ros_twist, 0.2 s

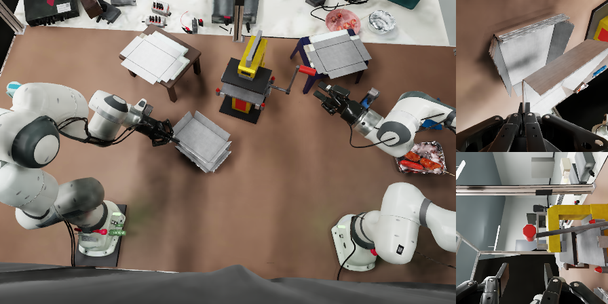R 450 -298 371, 61 79 0, 0 0 -100, 51. L 315 235 141, -21 -82 -54, 73 -50 48, 3. Camera -145 14 1286, 35 0 -94, 5 -100 2

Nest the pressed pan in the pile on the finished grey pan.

right_twist: {linear: {x: 0.000, y: 0.000, z: 0.000}, angular: {x: 0.00, y: 0.00, z: 0.00}}
right_gripper: {position: 0.052}
left_twist: {linear: {x: -0.001, y: 0.003, z: 0.000}, angular: {x: 0.02, y: 0.00, z: 0.00}}
left_gripper: {position: 0.000}
